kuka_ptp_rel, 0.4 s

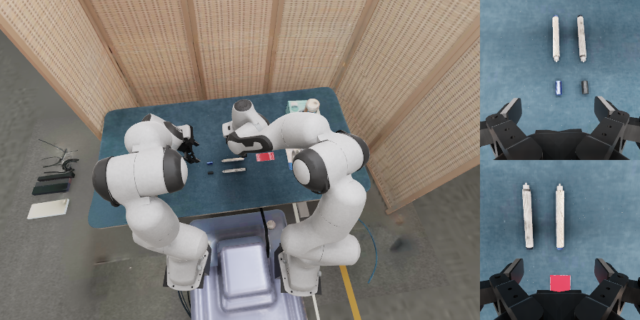R joints -7 18 37 -125 -17 139 -103, 483 26 123, 0 0 -100, 99 17 0, 85. L joints -12 1 22 -146 -47 136 82, 446 242 126, 8 -49 -87, -99 -17 0, 85. Camera -167 9 1231, 47 2 -88, 4 -100 0

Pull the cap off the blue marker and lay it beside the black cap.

END
